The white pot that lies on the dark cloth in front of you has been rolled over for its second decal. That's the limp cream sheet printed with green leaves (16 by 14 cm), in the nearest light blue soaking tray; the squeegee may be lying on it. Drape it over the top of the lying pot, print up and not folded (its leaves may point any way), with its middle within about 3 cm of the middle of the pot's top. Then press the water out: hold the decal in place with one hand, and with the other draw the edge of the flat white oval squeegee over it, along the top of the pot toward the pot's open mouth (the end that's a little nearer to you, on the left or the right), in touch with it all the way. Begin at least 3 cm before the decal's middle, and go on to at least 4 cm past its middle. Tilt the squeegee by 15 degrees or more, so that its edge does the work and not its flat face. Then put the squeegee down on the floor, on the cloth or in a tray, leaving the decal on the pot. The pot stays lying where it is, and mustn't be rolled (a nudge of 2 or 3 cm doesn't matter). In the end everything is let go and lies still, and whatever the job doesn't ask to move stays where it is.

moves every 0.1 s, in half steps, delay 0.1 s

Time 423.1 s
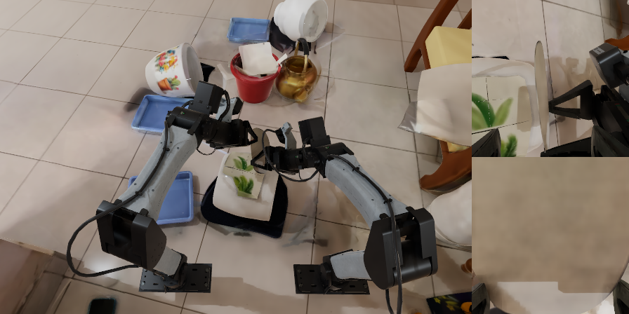C559 R514676350425562524566570526088 L503657359562572530578444473063

R506498503 L507504479
R506498501 L504500483
R504496501 L502496488
R504496501 L516510498
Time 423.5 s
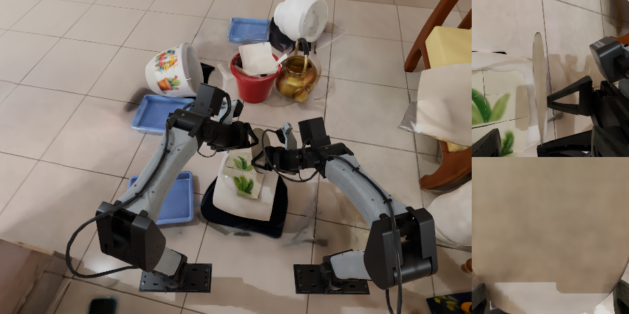C559 R515677350426562524567570526088 L504658357562573529578443474063

R502496502 L525526505
L527536509
L517534508
L514534512497498504495
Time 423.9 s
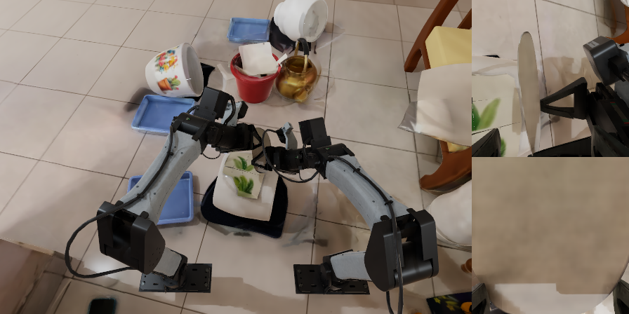C559 R515676350426562525567569526088 L508659357565570529576441472063

L512536515497498504495
L512540517495498507492
L508540515495498507492
L508538515495496507492
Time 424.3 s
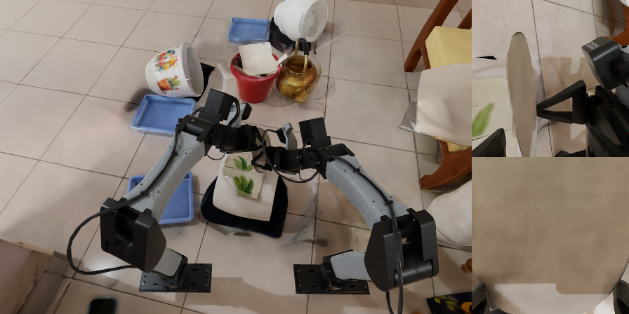C559 R515676350426562525567569527088 L510661357566570529575441471054

L508536515497496506492
L508536515497496506495
L504534514495496507500
L499530512495498507492
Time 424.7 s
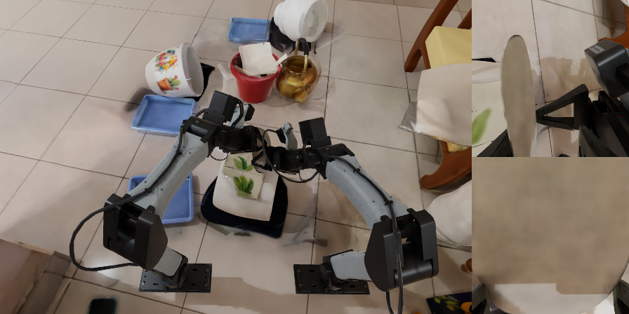C559 R515676350426562525567569527088 L512663358565570529576441472045

L498526512497498506495
L497524510497498506492
L499522510497498504492
L499520508497498504492
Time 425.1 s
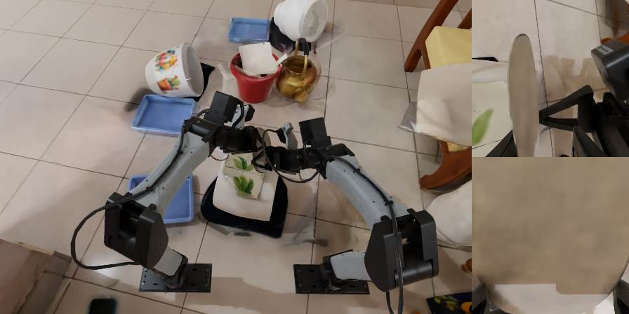C559 R515676350426562526567569526088 L512664359564571529576442473035

L501516506496500502492
L500510504498500502492
L499504504500500502492
L498500502500500502492
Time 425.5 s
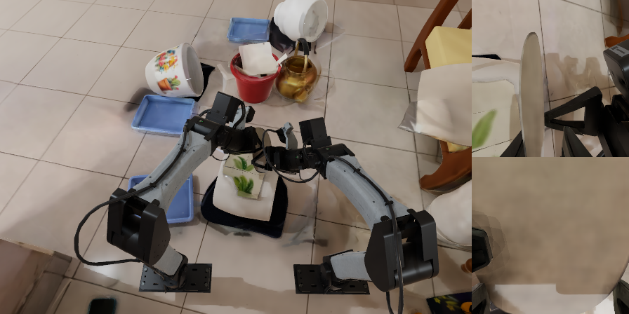C559 R515676350426562526567569526088 L512666359563572528577442474023

L500498502502500500492
L502496500502500498492
L504494498500502498493
L504494498500502496495
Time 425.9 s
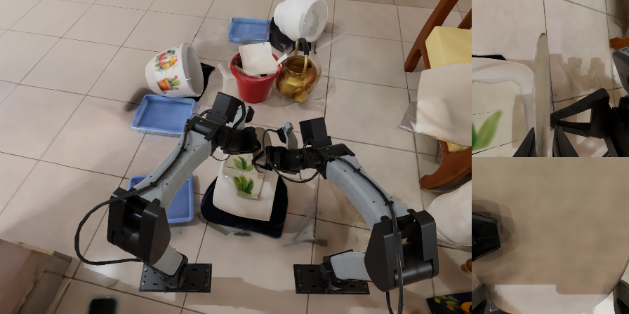C559 R515676350426562526567569526088 L511667360561573529579444475009

L505492495500504496495
L507492495500504496495
L507492495500504496495
L507492495500502496495
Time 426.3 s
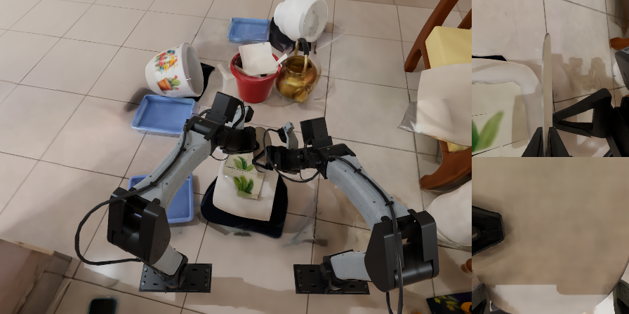C559 R515675350425561526566570526088 L511667360562573528578443474004

L507494495
L506494497
L506494497500500498506
L506494497
L506494497
L506494497
L506494497
L506494497
L506496497
L506496497
L506496497
L506496497
L506496497
L506496497
L506496497
R498502498500500498514 L506496497
R498502498500500498511 L506496497
